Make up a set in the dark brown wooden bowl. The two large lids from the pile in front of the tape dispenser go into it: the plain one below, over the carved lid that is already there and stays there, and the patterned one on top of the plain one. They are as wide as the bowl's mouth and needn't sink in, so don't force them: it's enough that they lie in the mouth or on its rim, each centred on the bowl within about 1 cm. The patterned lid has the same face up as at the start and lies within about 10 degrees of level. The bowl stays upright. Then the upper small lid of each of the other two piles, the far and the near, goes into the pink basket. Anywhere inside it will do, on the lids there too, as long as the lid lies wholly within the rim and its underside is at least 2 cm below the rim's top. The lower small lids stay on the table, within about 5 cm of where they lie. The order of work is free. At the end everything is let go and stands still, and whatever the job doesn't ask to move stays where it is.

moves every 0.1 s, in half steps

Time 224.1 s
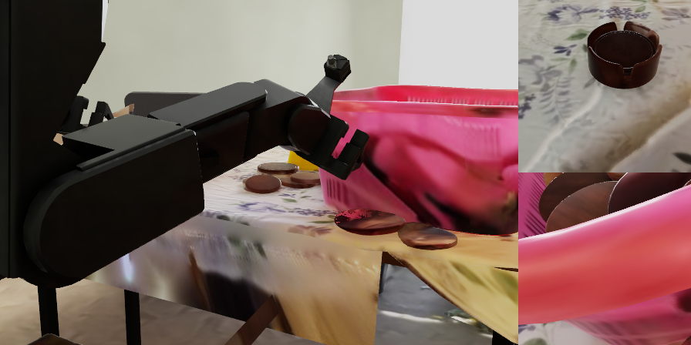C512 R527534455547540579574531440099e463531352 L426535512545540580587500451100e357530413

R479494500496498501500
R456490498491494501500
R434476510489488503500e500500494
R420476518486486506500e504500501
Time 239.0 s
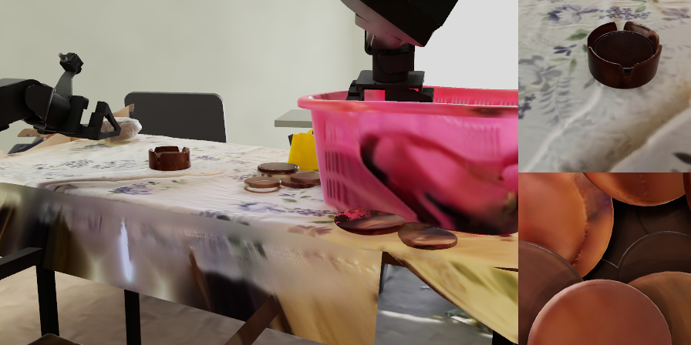C512 R555533486510596528595500468086e541473395 L426535512545540580587500451100e357530413

hold
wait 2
R500476500
R498454499
R489416509507504498500
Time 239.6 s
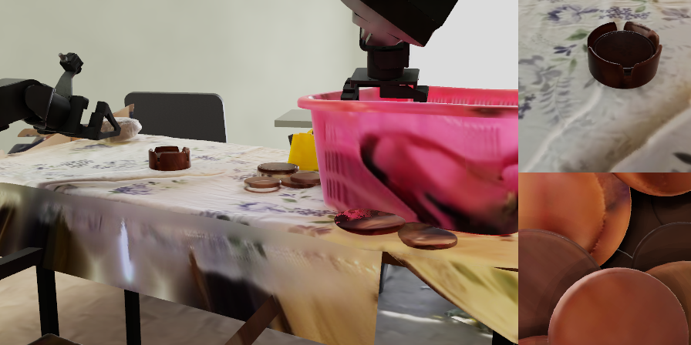C512 R552531485509596526595500468086e541473395 L426535512545540580587500451100e357530413

R488388511513510494500
R469374519520512492500
R446380523522514490500
R432410522520510492500
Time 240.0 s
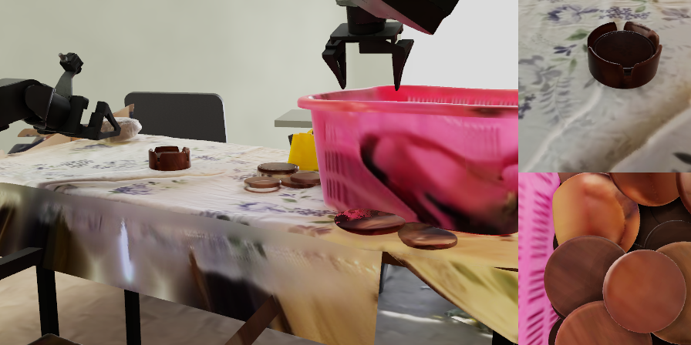C512 R545513487517593532589499455086e542470395 L426535512545540580587500451100e357530413

R429432525518508491500
R426444527515508492500e492478537
R445460522510500495500e497468528
R450470519509502492500
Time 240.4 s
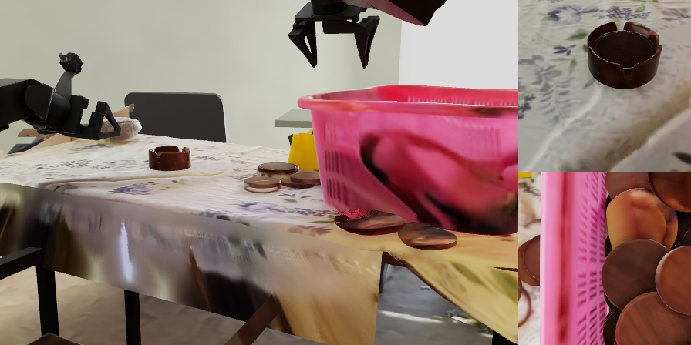C512 R534505490524589538585500448086e540468400 L426535512545540580587500451100e357530413

R444482518511512493500
R415486527513506492500
R432488520508500494500
R444504516506504496500e481486540
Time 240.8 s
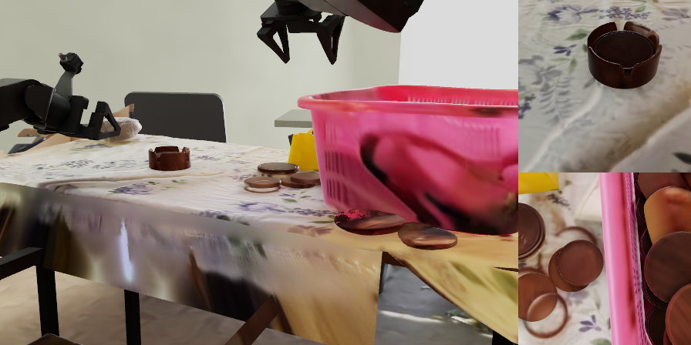C512 R522504494530586542581500441086e535469408 L426535512545540580587500451100e357530413

R453514514511514491500e473492546
R431514524510510489500
R443504521508502494500
R459524516506504496495
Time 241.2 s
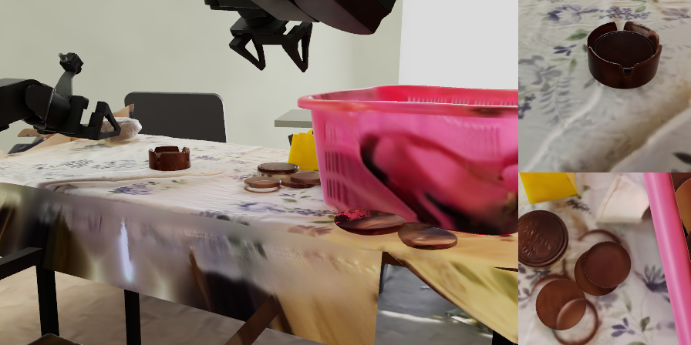C512 R511507497538580546577501436085e528471417 L426535512545540580587500451100e357530413

R475544511508516490495
R454568512505516491500
R461550510501508496500
R489552507501510496500
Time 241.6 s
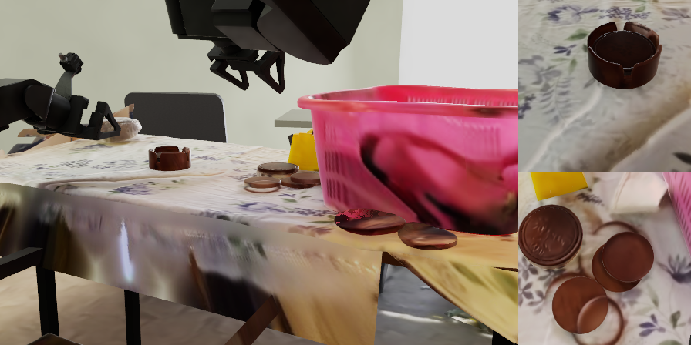C512 R503516500545576547572501430081e518480421 L426535512545540580587500451100e357530413

R513558511508516490500e451574490
R498584508504518493500e430596488
R488570498497512501500
R512554502499512497500
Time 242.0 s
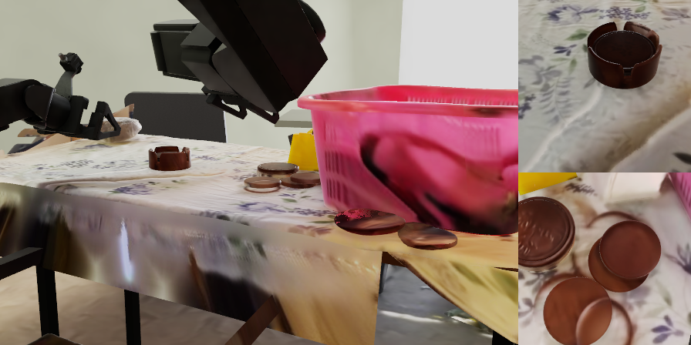C512 R502528501553571546566500425081e508494419 L426535512545540580587500451100e357530413

R540546513507514492500
R532578504501518496500e438568478
R515570492496514499500e449552481
R523558493497512501500
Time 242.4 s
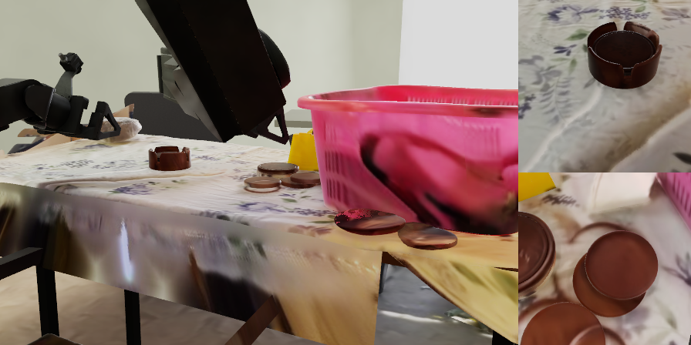C512 R507538503559567545560500420081e499503416 L426535512545540580587500451100e357530413

R542536505501508496500
R542540501498512499500
R528544497496510499500
R518538495497506501500
